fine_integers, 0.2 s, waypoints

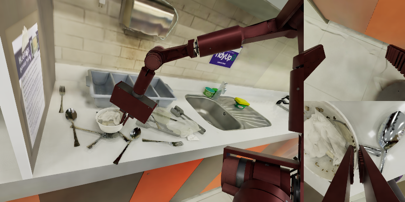R 519 -381 72, 17 0 -99, -91 -39 -16, 5. L 485 390 -437, 53 -1 -85, -3 -100 0, 92. Base. Head -49 40. Camera 206 -34 491, 45 -73 -51, -70 -65 30
51873,-38107,7212,-25290,16841,-2172,496,48472,38979,-43713,30138,-443,8596,9200,0,0,0,-8500,6974

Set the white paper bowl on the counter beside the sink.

51621,-38403,7894,-25358,16789,-2170,0,48443,39006,-43723,30142,-436,8593,9200,6,-2,7,-8470,6978
